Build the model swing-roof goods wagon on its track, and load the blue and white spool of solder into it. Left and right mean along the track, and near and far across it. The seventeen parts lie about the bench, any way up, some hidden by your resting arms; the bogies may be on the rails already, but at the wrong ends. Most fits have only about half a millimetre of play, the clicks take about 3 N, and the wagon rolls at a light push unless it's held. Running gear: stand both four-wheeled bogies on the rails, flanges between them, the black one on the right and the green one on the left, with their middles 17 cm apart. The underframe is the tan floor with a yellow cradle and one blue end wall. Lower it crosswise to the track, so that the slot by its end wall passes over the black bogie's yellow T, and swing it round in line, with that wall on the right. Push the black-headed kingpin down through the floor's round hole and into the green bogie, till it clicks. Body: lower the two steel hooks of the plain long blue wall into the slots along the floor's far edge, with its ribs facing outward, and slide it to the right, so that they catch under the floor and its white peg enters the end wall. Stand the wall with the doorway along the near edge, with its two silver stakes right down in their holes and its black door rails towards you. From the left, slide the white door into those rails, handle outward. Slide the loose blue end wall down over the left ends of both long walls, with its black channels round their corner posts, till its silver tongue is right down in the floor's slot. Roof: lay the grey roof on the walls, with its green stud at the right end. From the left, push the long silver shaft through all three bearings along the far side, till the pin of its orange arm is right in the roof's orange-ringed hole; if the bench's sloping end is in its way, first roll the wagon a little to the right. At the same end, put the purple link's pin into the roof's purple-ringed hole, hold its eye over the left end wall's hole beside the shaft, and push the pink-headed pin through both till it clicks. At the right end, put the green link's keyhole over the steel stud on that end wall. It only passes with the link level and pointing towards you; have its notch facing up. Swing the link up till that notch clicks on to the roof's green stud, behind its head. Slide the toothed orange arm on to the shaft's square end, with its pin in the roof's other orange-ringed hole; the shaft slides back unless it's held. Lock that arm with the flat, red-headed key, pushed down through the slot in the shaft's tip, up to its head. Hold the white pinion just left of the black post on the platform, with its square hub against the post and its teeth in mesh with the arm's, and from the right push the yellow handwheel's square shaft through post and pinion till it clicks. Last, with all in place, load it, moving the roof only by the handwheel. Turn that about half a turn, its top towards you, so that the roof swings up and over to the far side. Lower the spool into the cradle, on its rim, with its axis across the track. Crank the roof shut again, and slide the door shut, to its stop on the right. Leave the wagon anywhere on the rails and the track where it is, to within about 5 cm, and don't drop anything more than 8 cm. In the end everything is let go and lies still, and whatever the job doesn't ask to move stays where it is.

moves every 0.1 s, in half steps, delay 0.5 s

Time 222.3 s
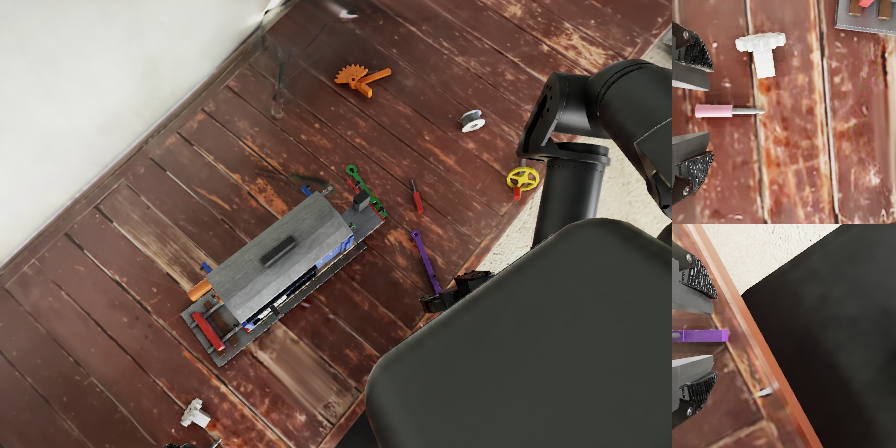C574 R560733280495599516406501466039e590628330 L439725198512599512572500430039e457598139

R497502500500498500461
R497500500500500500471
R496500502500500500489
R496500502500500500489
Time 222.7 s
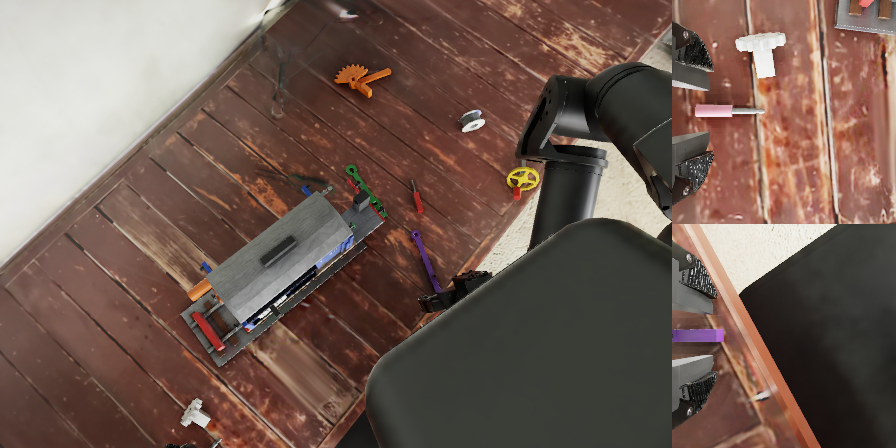C574 R560735280495599516406501466039e590629329 L439725198512599512572500430039e457598139

R497500503500500500489
hold
hold
hold
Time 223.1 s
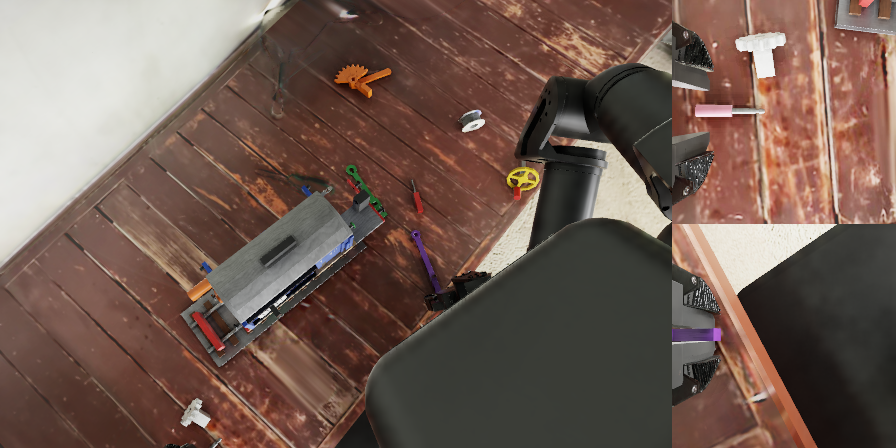C574 R560736280496599515406501466012e590629330 L439725198512599512572500430039e457598139

hold
R494470503500500503490
R492440503 L500500500500502500500
R494444500
R483446503499500510490
R472440509501500517490
R471436511502500518490
R480458506500498511490
R482458508499498510490
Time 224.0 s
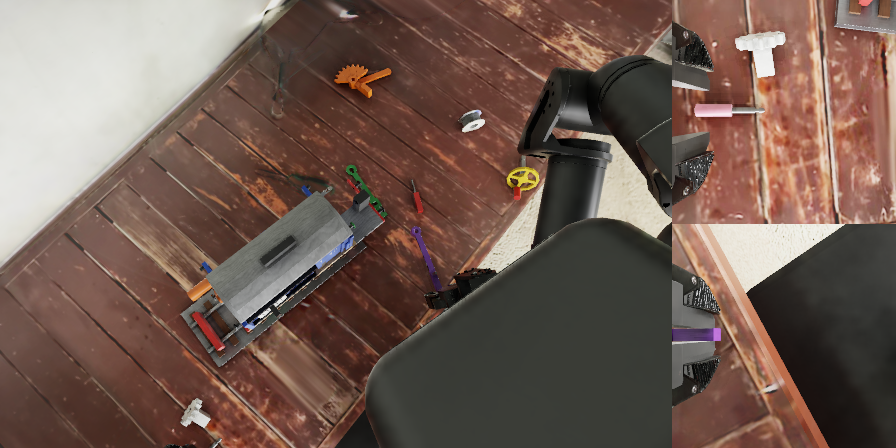C574 R559727280494599515406500466012e591626332 L439725198512599511571500430039e457598139

R471444511502500516490
R465436511502500518490e530478509
R479458505500500511490e527482506
R479458508499500513490
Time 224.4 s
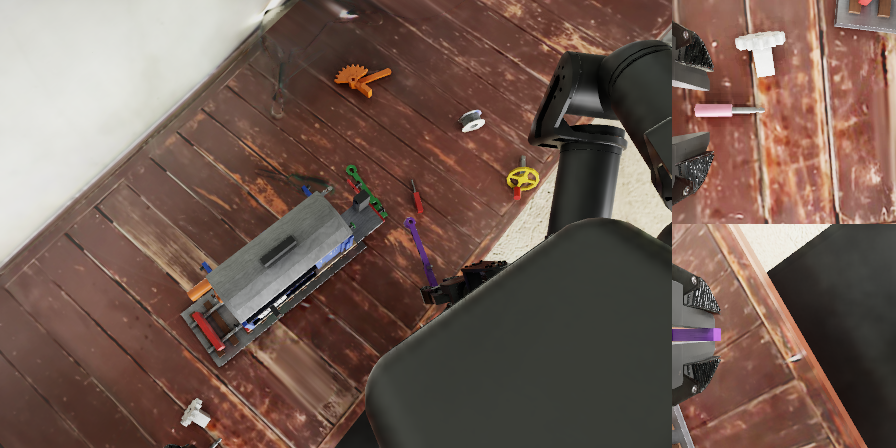C574 R553716282483597516407489465012e594622335 L439725198512599511571500430039e457598139

R469444509501498517490
R465434511502500518490
R478456506500500511490
R478458506499498513490
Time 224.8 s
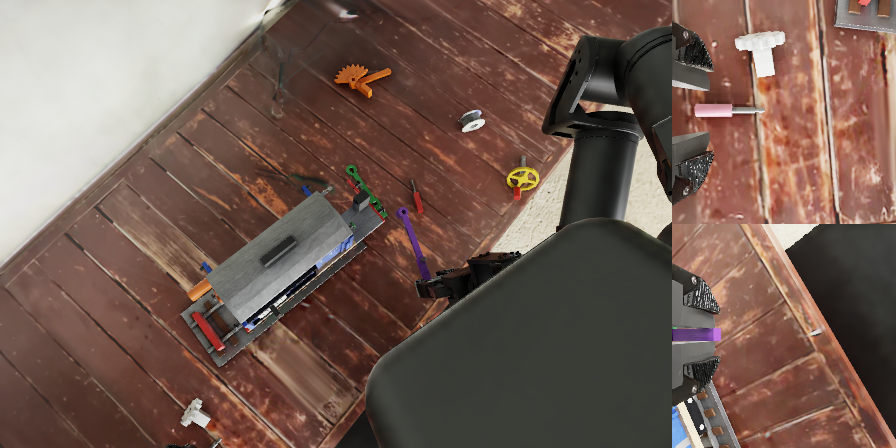C574 R547706284472595517409480464012e597618337 L439725198512599511571500430039e457598139

R468446511501498517490
R464436512501500520490
R473456508500500514490
R469462509499498516490
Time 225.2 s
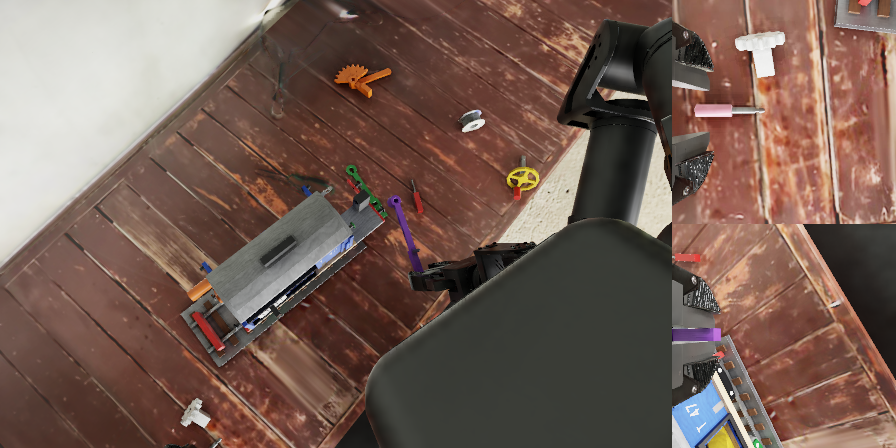C574 R541695285462591517412470464012e601614339 L439725198512599511571500430039e457598139

R455454513496496521490e527466506
R450446516498496523490e530462506
R465464511499498516490
R456476511495496517490
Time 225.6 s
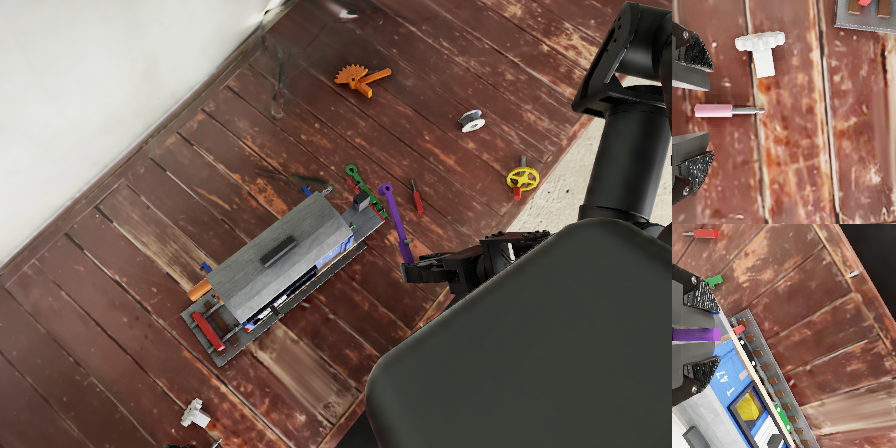C574 R535685287451586517416460463012e605609340 L439725198512599511571500430039e457598139

R440480515492492523490
R438476519495492523490
R438486519492492523490
R431494518488490522490
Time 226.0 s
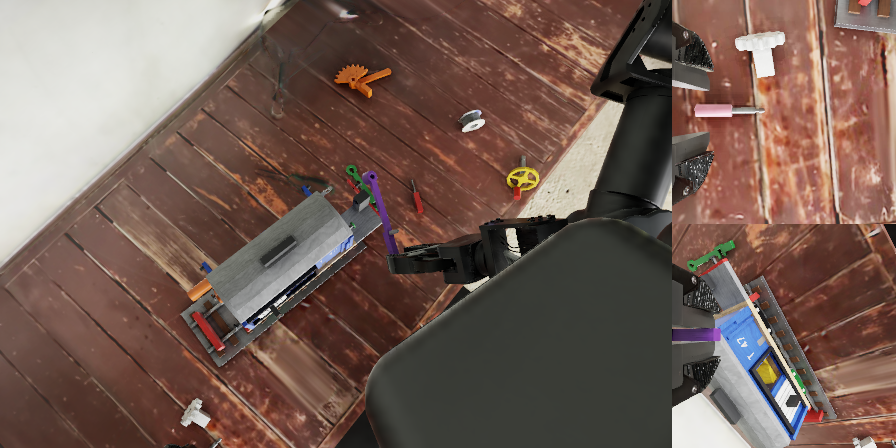C574 R527677289440578514424448462012e609603341 L439725198512599511571500430039e457598139

R437494520491490519490
R433490519486490517490
R430494516478488515490
R444488516488492513490
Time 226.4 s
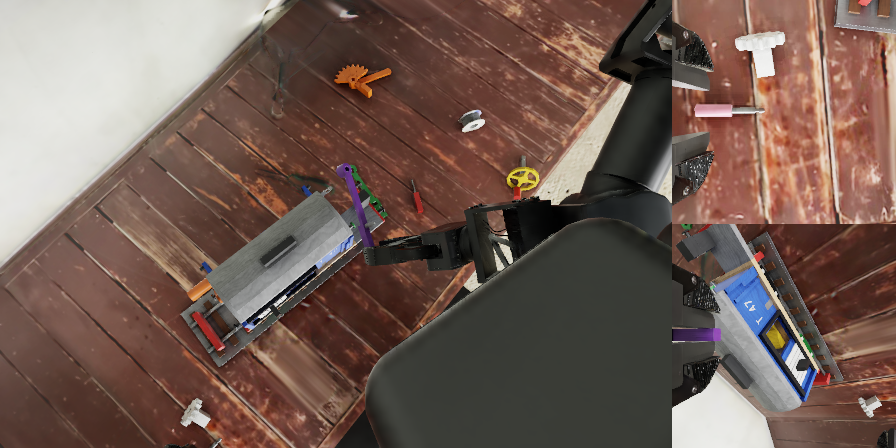C574 R515674290428569504435434462012e609598343 L439725198512599511571500430039e457598139

R445488517485492508490
R442498503472488504490
R430486513470488505490e471492511
R438492510469490498490e465496511
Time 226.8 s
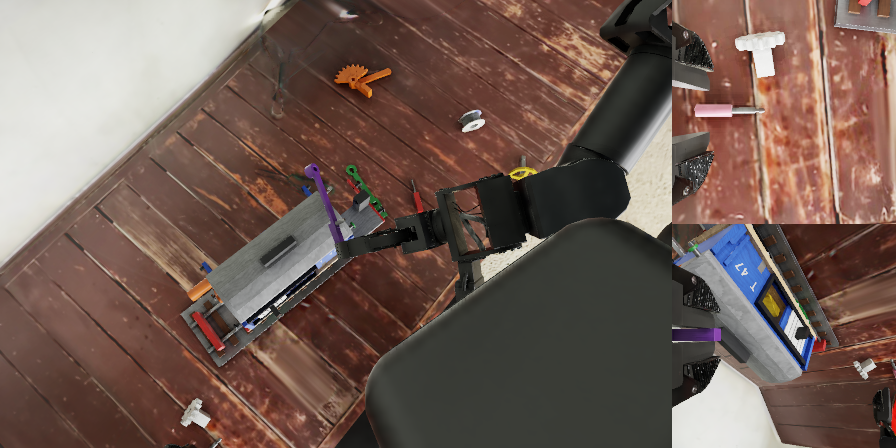C574 R503675291421560488446422468012e608594345 L439725198512599511571500430039e457598139

R445492509467492497490
R449494504467492494490
R456496506467494491490
R461496504470496491490
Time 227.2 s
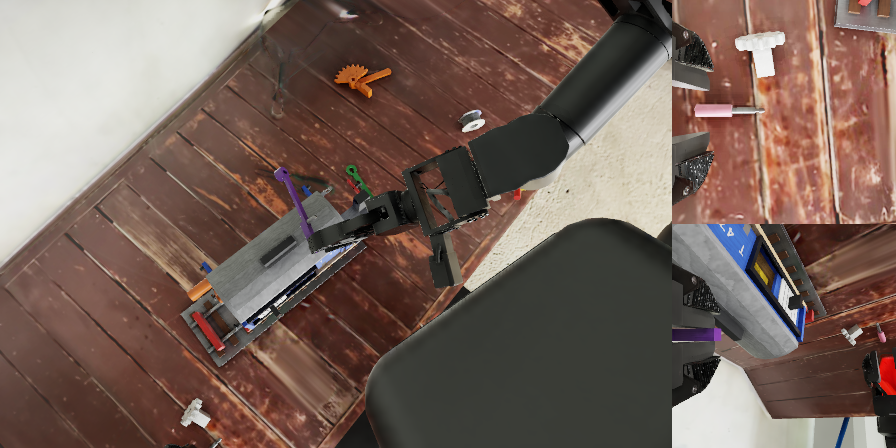C574 R492674292421554472449416480012e603591347 L439725198512599511571500430039e457598139

R475498506483498495490
R480498506486498495490
R483498501481498493490
R480500501483496495490
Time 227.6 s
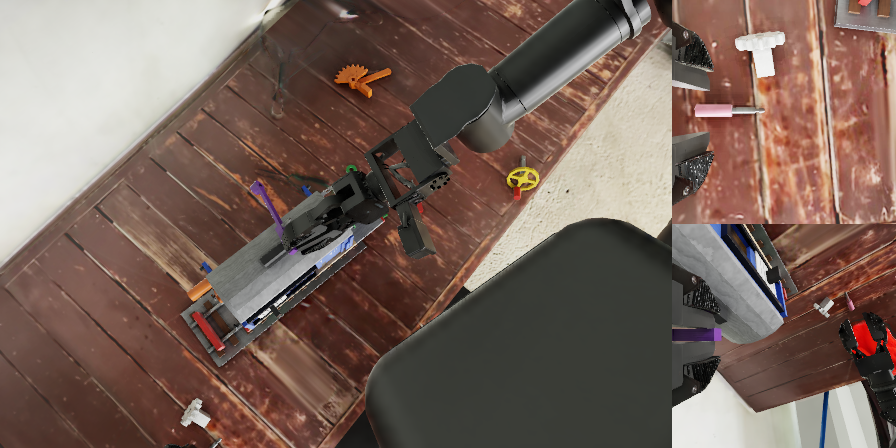C574 R483673291426549454445417500012e595591349 L439725198512599511571500430039e457598139

R489502500490498496490
R487500502490500496490
R489500498484498493490
R486500498484496493490
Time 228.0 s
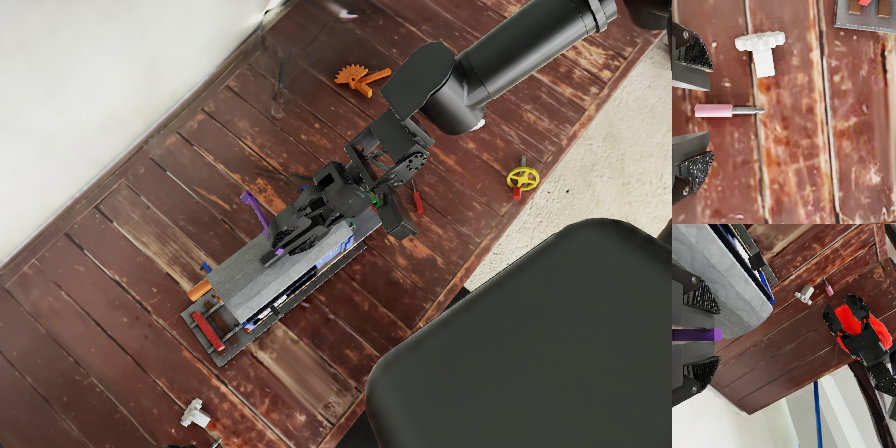C574 R479673291429545445441420511012e588592349 L439725198512599511571500430039e457598139

R490502502490498496490
R494502503e500512497
hold
hold
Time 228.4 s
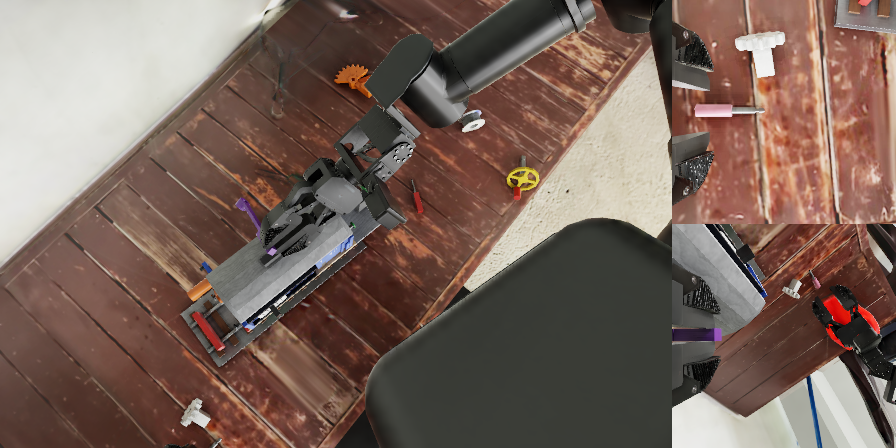C574 R476673290432542440437424518012e583594349 L439725198512599511571500430039e457598139

hold
hold
hold
hold
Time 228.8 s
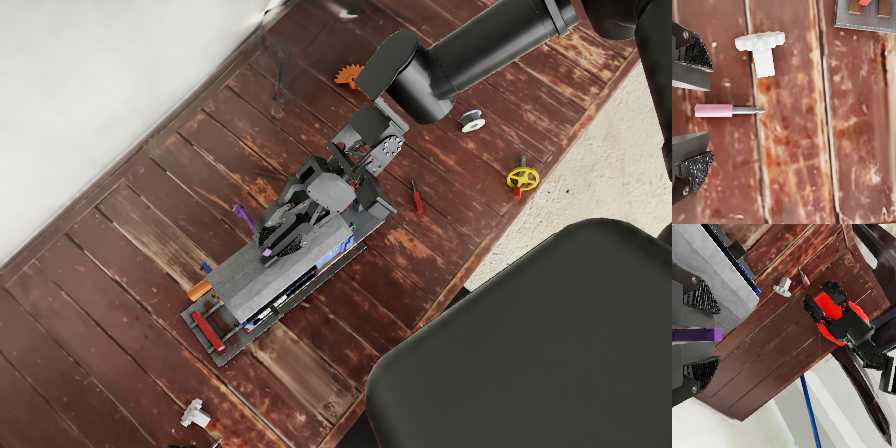C574 R475673290433540437436426521012e581596349 L439725198512599511571500430039e457598139

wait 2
L501518501
L504532504
L507534504
L504528504
L500518503
L501514501503498500500
L500514503
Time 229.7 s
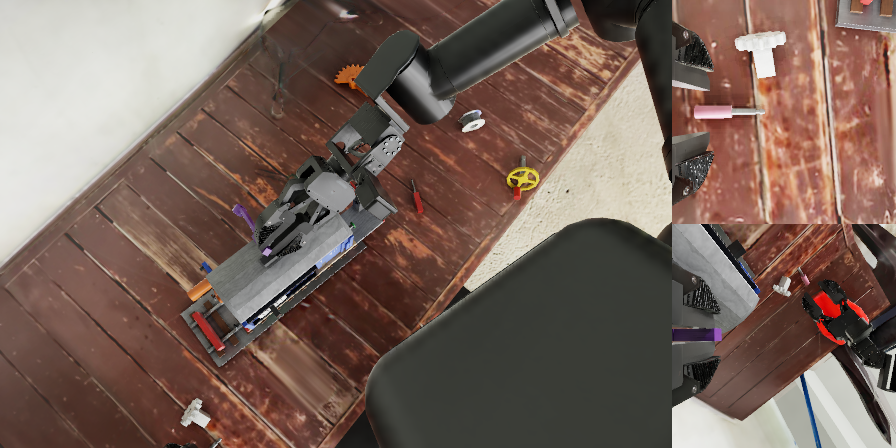C574 R475673291433540437436426521012e581596349 L439728198512599511571500430039e458600140

L504516498
L506516500
L503516500
L503512500
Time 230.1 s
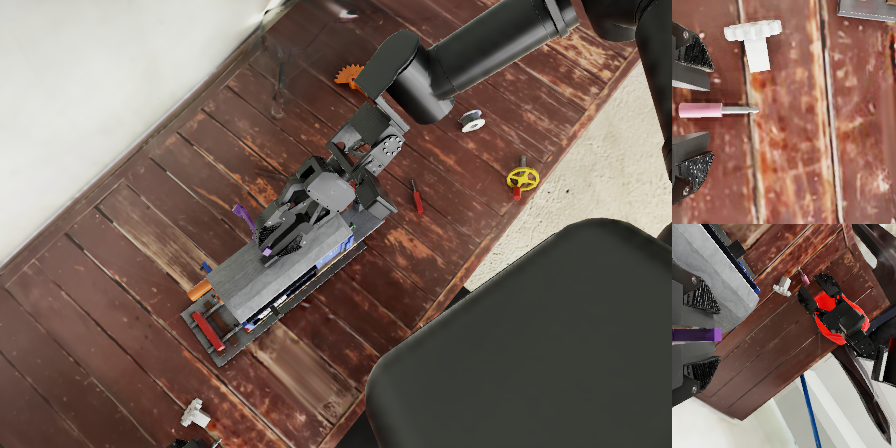C574 R475673291433540437436426521012e581596349 L439732199512599512571500430039e459604141

L501506501500500500461
L500502500499500501461
L500500500500500500470
L501500501500500500488
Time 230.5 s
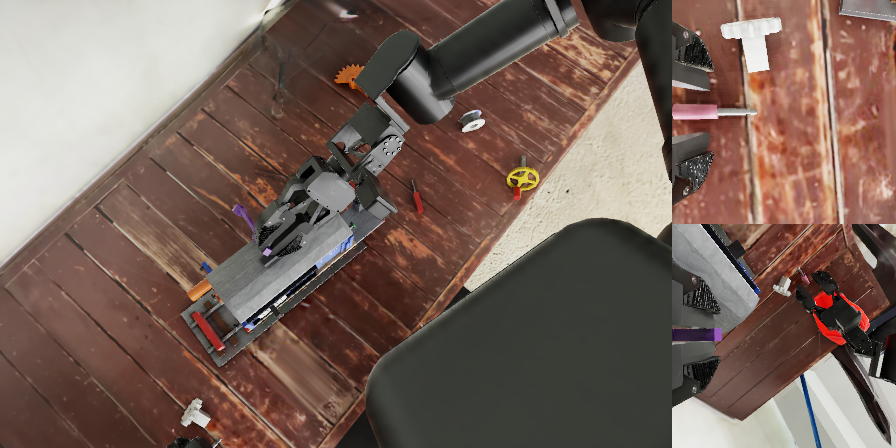C574 R475673291433540437436426521012e581596349 L440735199512599512572500430039e459606142

L500500500500500500487
L500500500500500500487
hold
hold
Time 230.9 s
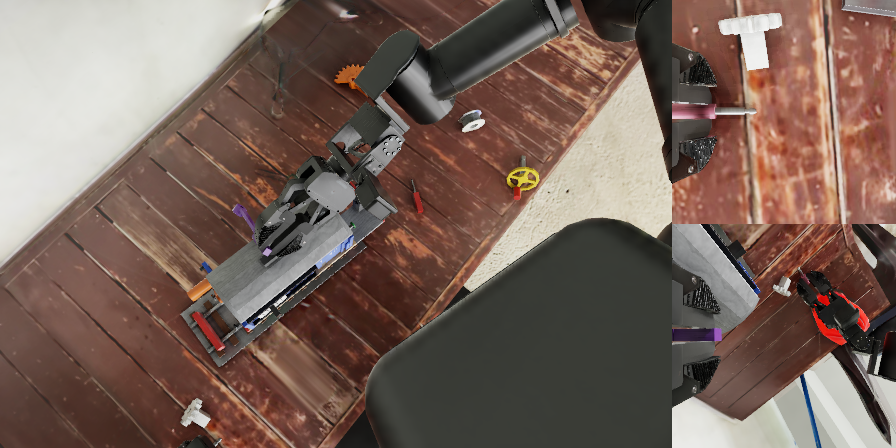C574 R475673291433540437436426521012e581596349 L440736199512599512572500430013e459607142

R500470500
R499440499
R494418497
R491420483497502503490
R488426472495504506490
R489432465495502506490
R482454452490504507490 L499476504
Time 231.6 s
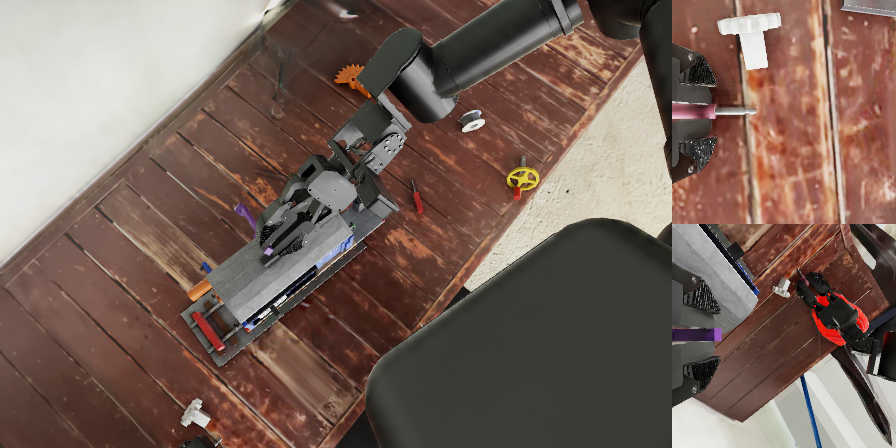C574 R475668291433541438435427521012e583594349 L440736199512599512572500430013e459607142

R474474437486506509490e489528495 L497452506
R478488424485506508490e481540493 L493440507503500503490
R479492426485508508490 L488442524509502508490
R478494427486508509490 L489446541513502510490
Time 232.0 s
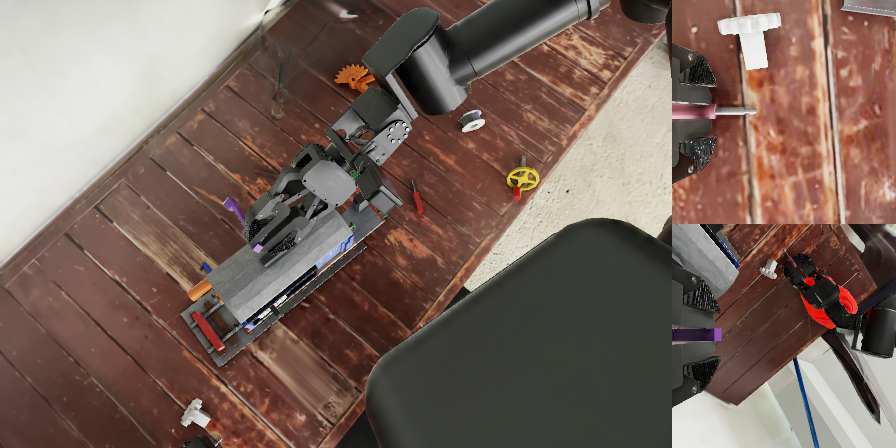C574 R473654287431538438437426525012e587590350 L440736199512599512572500430013e459606142

R478498427486506509490 L487446548514502511490
R489498451490504505490 L491466530509502508490
R487508455490504505490 L488474536512504508490
R480516448487506507490 L486472553517504514490
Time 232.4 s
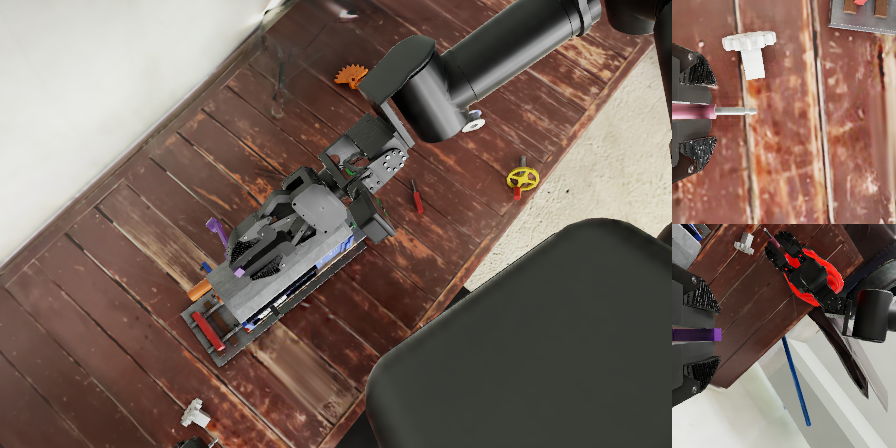C574 R468650275425527440444425536012e584595349 L439726202509598515571504430014e458600140

R481524435486506506490e467562471 L481464564520504516490
R490518464493504502490e485542481 L491478538512502508490
R494528478496504502490 L487492540512502508490
R490542482496504504490 L479496560519504515490
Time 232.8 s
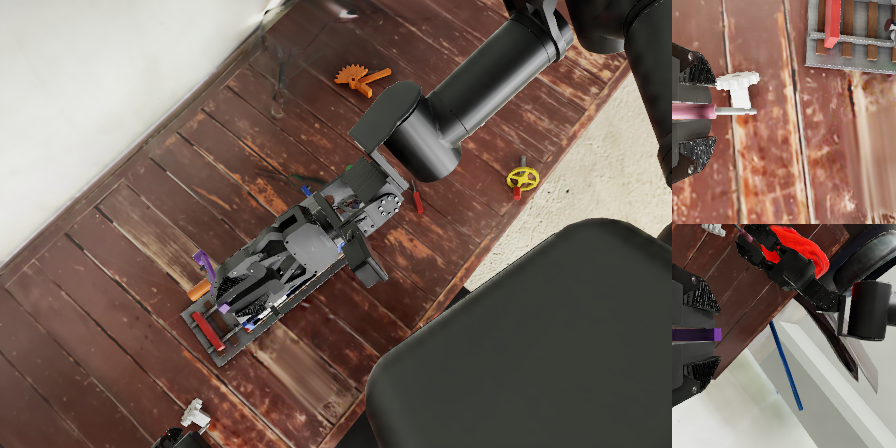C574 R464650265421518442450425544012e578602347 L437718211504597524569515430014e457595138

R494552478 L482496563519504515490
R498558487 L482498560517502514490
R498562493497502500490 L481500567520502516490
R500546497 L487500546514502511490
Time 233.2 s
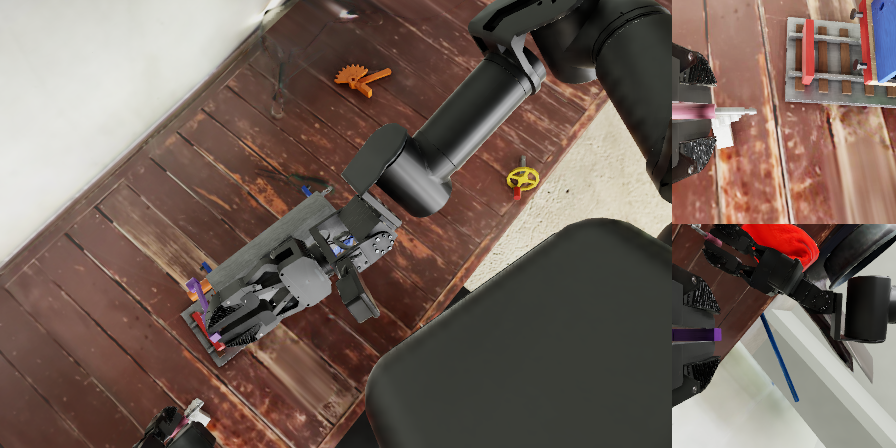C574 R461654256418512443455426550012e573610342 L435714221496594534566528430014e457596139

R501546499 L491502541512504508490
R499548499 L482500551516504512490
R503558497e498532476 L485500560519502512490
R503554500e501530476 L486502550516502512490e516542512
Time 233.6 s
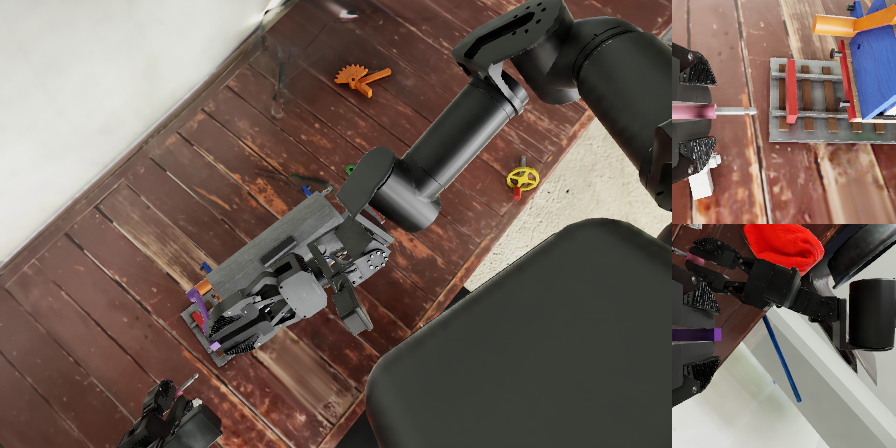C574 R460665253418509444456427552012e569616339 L431713235487587548560546434014e458602140

R499544499 L487500546514502511490e516538512
R496538499 L487500540513502510490
R494534497 L488502536512502508490
R493534496 L491502533510500507490
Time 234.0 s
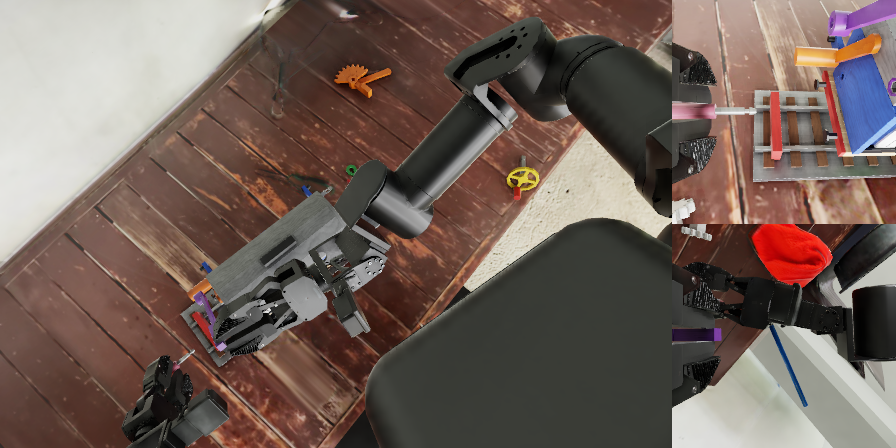C574 R460675253418510444456427552012e568621335 L428713245482580558554557438014e459608143

R496520496 L496502519504500504490
R496516496 L500504514503500503490
R494514495 L499504516504500504490
R496514493 L502506516
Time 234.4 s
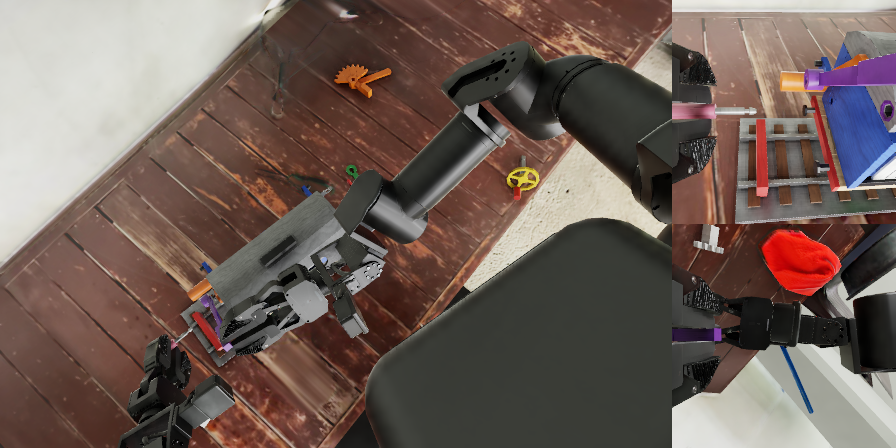C574 R460683253418510444456427553012e566625331 L426713254477572566549567443014e461615146

R496512493 L505506510
R494514495 L506506508
R494512495 L509508508
R496508496 L504506504
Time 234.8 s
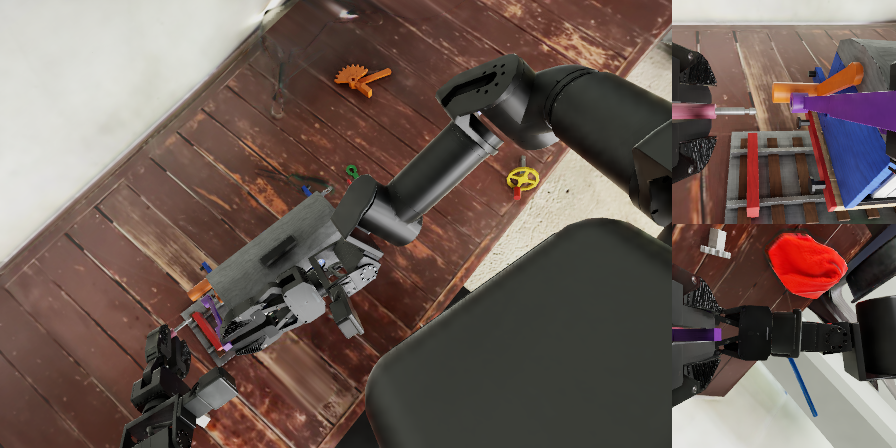C574 R458687253417510444456427553012e564627328 L426713258476569568547570446014e462618147

R501504499 L503502503
R507500501 L502500504
R506500500 L504500504
L503500503
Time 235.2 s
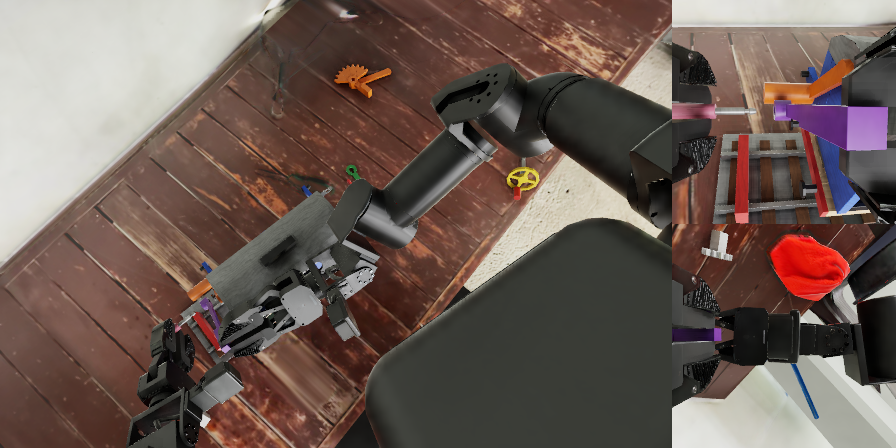C574 R457689252417510444456427553012e563629327 L428714260476568569546570446014e463620149

R501498496
R501498496
R501498496
hold
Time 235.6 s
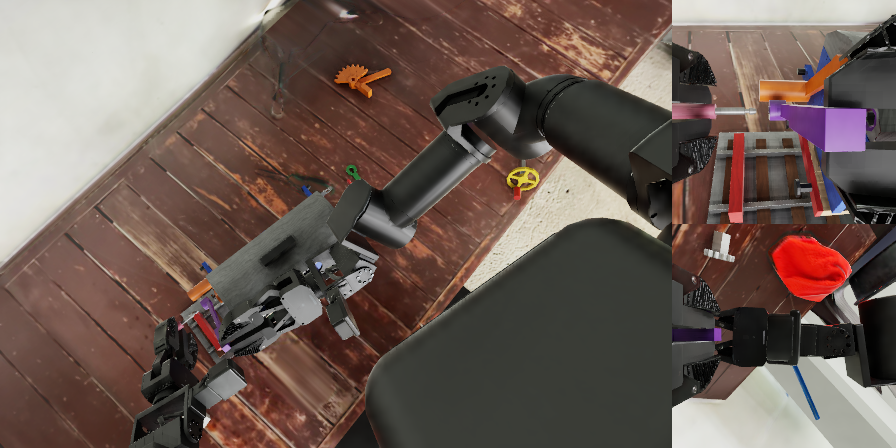C574 R457690253417510444456427552012e563629326 L429715261476569568546570446014e463621149

hold
hold
R501500501501498501490 L504500504
R503500503 L509500508
L512498508
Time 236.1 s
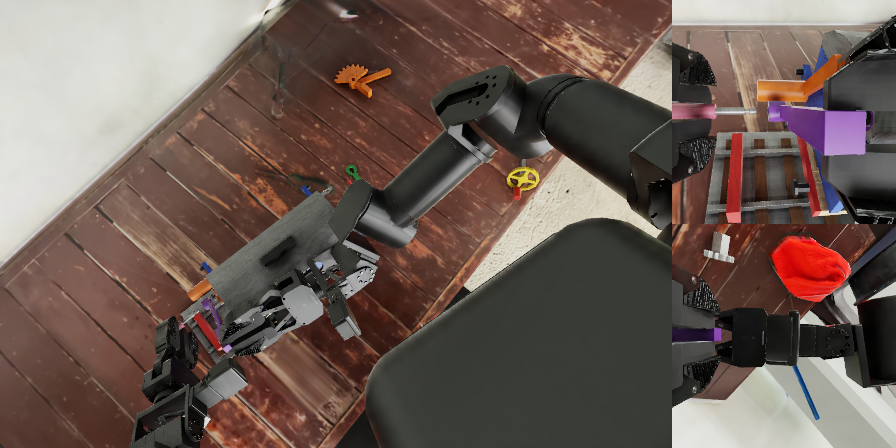C574 R458690253418510444456427553012e563629326 L429715261475569568546570446014e463621149

R504500507 L512500508
R509500508 L512500508
R509500508 L512500508
R506498505 L512500508
R504498507 L512502508
R504500507 L512502508
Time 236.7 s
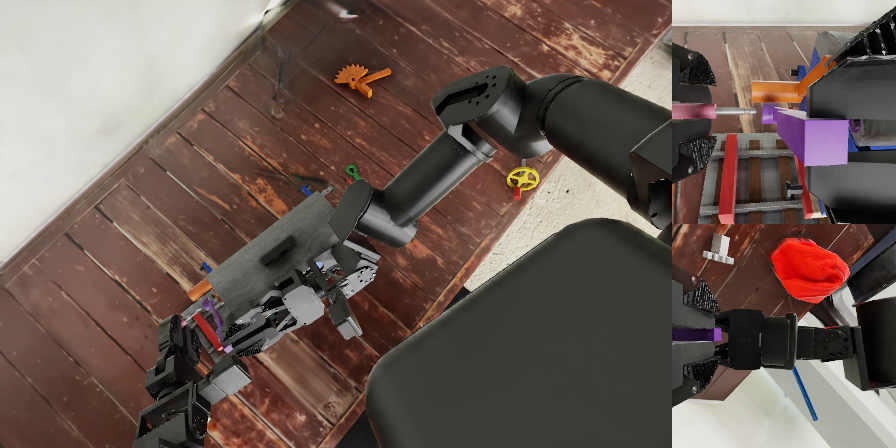C574 R458690253418510444456427552012e563629327 L430714263475568568546571446014e463622150

R504500507 L510500507
R506500505 L512500508
R504500507 L512500508
R507498507 L507500504
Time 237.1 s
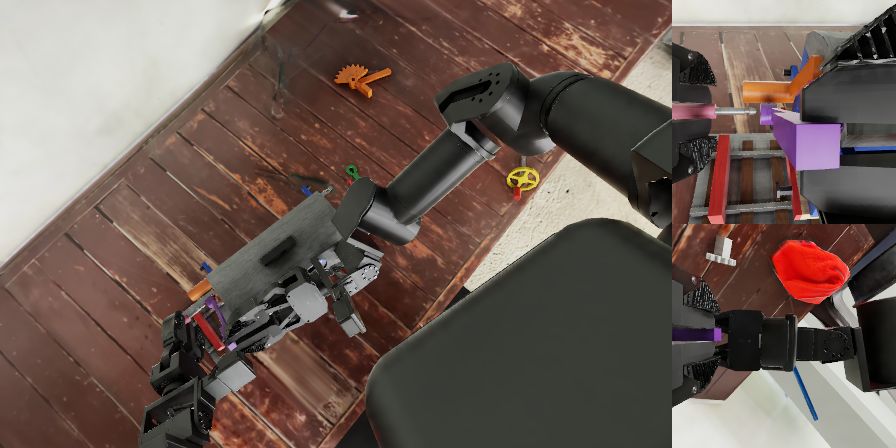C574 R460690254418510444456427552012e564628327 L432715264475569568546571446014e464623150

R510498510
R512500511
R509500508
R509500508
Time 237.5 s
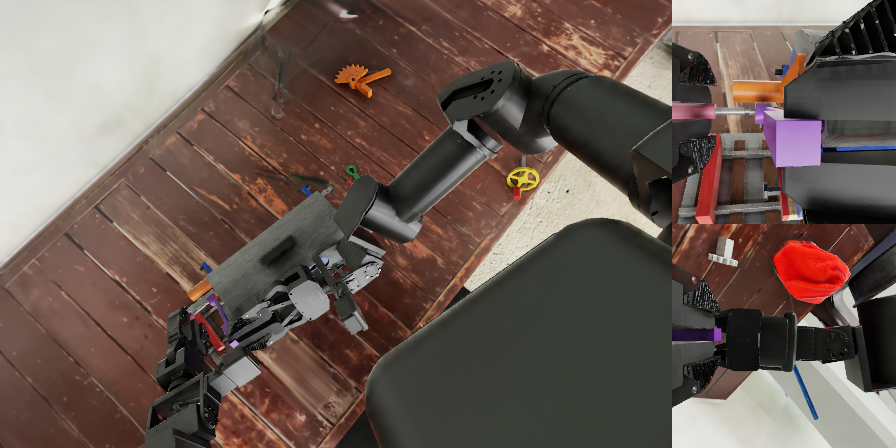C574 R461690255418510444456427552012e565628328 L434715266475569568546570446014e464624151

R509500508
R506500505
hold
hold
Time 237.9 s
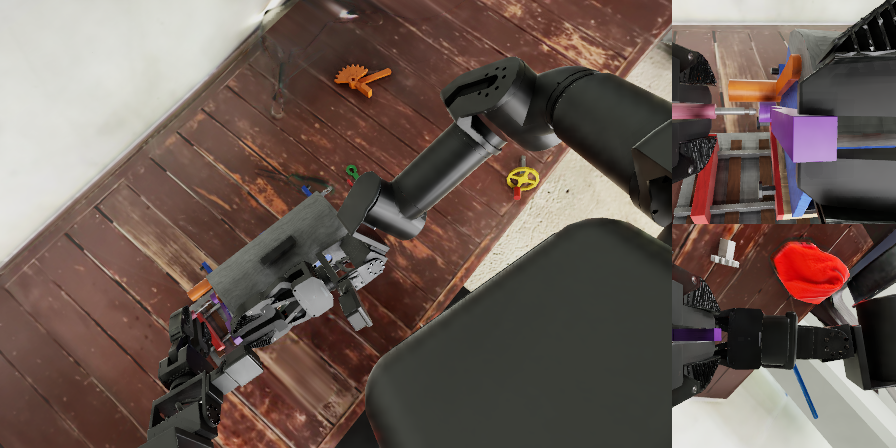C574 R462690256418510444456427552012e566627329 L434715266475569568546570446014e465624151

hold
hold
hold
hold
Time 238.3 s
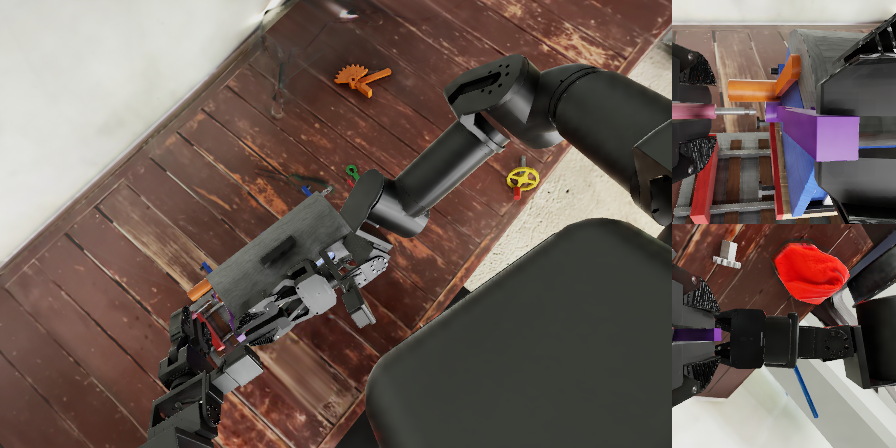C574 R463690257418510444456427552012e567627329 L434715266475569568546570446014e465624151

L501500501503502500490
L503502503504502498490
L504504501
L509502505
L509500508
L512500508
L510500507
L513500510
L513500510
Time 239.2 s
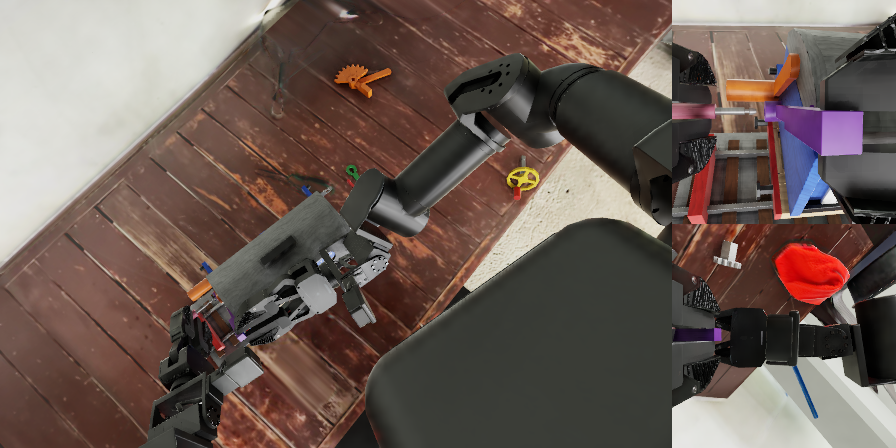C574 R463690257418510444456427552012e567627330 L435715266476568570546571447014e465624151

L514500511
L516500512
L517500514
L514500511
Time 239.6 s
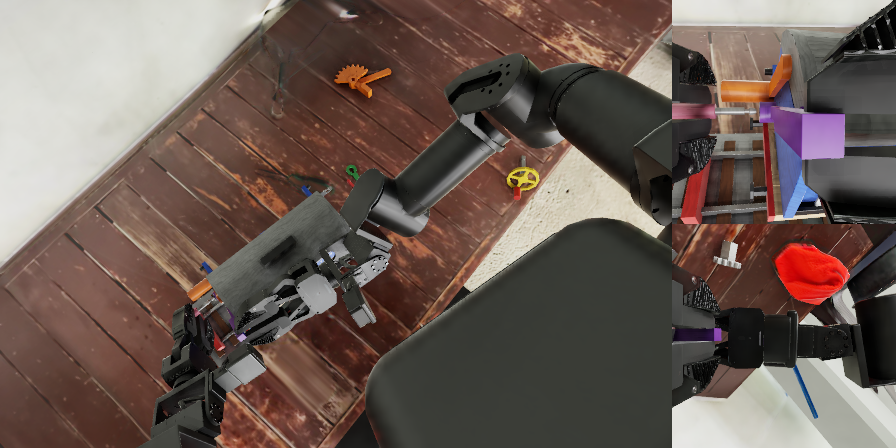C574 R463690257418510444456427552012e567627330 L436715268476568570546571447014e465625152

L519500515
L517500514
L514500511
L517498514
